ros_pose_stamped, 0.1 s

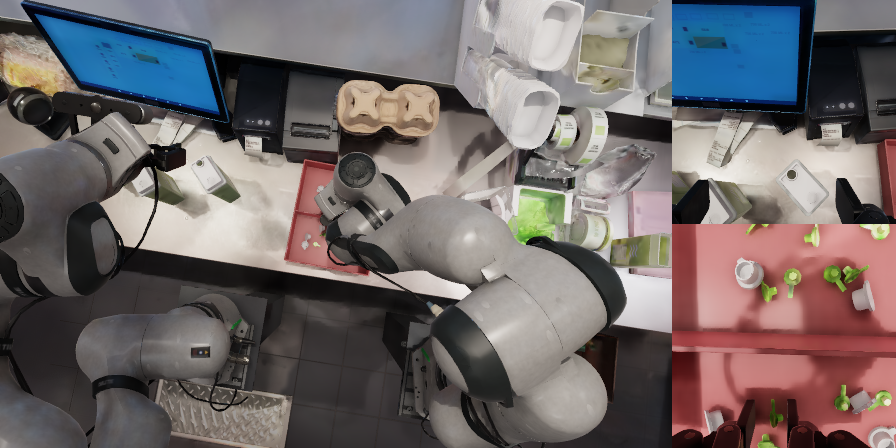R 365 4 19, 0 0 -100, 1 100 0, 26. L 348 366 395, 46 2 -89, 0 -100 -3, 89. Camera 183 15 1104, 11 2 -99, 16 -99 0
right_pose: {position: {x: 0.3653, y: 0.0042, z: 0.0193}, orientation: {x: -0.007, y: -1.000, z: -0.001, w: 0.002}}
right_gripper: {position: 0.0264}
left_pose: {position: {x: 0.3480, y: 0.3661, z: 0.3951}, orientation: {x: -0.971, y: 0.005, z: -0.238, w: 0.013}}
left_gripper: {position: 0.0889}

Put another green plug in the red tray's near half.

right_pose: {position: {x: 0.3668, y: 0.0055, z: 0.0201}, orientation: {x: -0.007, y: -1.000, z: -0.001, w: 0.001}}
right_gripper: {position: 0.0260}
